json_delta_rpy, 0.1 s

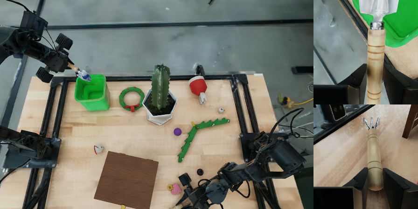R -220 -108 14, -43 80 -42, 88 47 -2, 17. L 319 328 202, 22 -38 -90, -71 57 -42, 17. Camera -149 -7 843, 40 -2 -91, -3 -100 1

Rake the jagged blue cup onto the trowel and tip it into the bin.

{"right": {"grip": 0.01}, "left": {"position": {"x": -3.0, "y": 1.7, "z": -2.1}, "rotation": {"roll": 0.6, "pitch": -0.9, "yaw": 0.2}, "grip": 0.02}}
